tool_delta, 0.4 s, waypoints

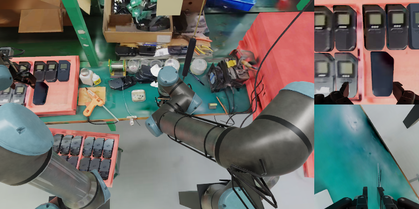R 96 977 429, 6 99 13, -46 14 -88, 20. L -539 869 428, 0 100 0, 100 0 6, 80. Camera 1035, 5 92 38, 100 -5 0

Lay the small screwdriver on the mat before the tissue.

R560359532510505528501 L500500500500500500501
